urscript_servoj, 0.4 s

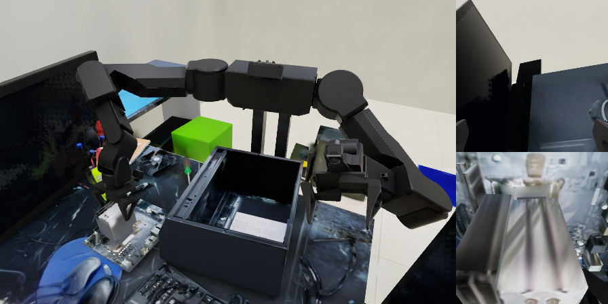R joints -90 70 113 -117 68 53 -38, 481 -367 110, 24 -2 -97, 19 98 2, 86. L joints 39 -43 -38 136 11 36 -81, 539 217 333, 96 -2 -28, -10 -95 -29, 99. Torso joints 40. Base. Camera 959 138 744, -79 -25 -56, -31 95 0
servoj([-1.5657, 1.2222, 1.9672, -2.0448, 1.1928, 0.9329, -0.6704]) # right
rq_move(36) # right
servoj([0.6865, -0.7520, -0.6685, 2.3727, 0.2002, 0.6218, -1.4081]) # left
rq_move(1) # left
set_torso([0.040])
set_base([0.000, 0.000, 0.0000])

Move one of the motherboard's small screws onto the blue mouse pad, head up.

servoj([-1.6654, 1.2241, 1.9798, -2.0723, 1.2182, 0.9759, -0.8255]) # right
rq_move(2) # left
set_base([0.000, 0.000, -0.0001])
